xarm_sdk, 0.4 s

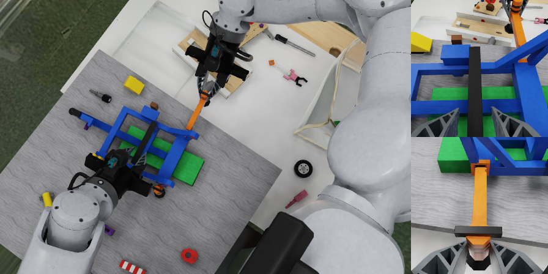R 319 -264 185, -10 69 -71, 99 15 0, 15. L 357 -64 219, 10 -71 -70, -99 -14 0, 26. Camera 124 22 1240, 13 -19 -97, -83 -56 0
right.set_servo_cartesian([319.4, -263.6, 185.2, -179.9, -44.5, 98.3])
right.set_gripper_position(159)
left.set_servo_cartesian([357.3, -64.4, 219.4, 179.7, -45.6, -81.5])
left.set_gripper_position(285)

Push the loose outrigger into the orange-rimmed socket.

right.set_servo_cartesian([319.2, -263.7, 185.1, -179.9, -44.5, 98.3])
right.set_gripper_position(0)
left.set_servo_cartesian([358.4, -67.1, 217.4, 179.8, -45.5, -81.5])
left.set_gripper_position(239)
